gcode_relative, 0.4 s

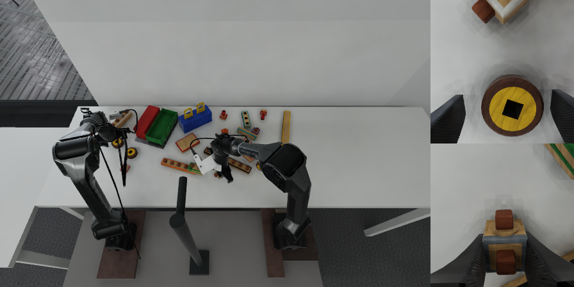R 243 -64 27, 1 -1 -100, 88 48 1, 31. L 394 412 25, 21 7 -97, 35 -94 1, 74. Camera -175 -37 889, 54 0 -84, 0 -100 0

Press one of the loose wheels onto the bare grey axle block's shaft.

T1 G91 G1 X0.0 Y0.0 Z0.0 A0.0 B0.0 C0.0 S0.0
T2 G91 G1 X-0.4 Y0.3 Z0.1 A0.0 B0.0 C0.0 S70.6
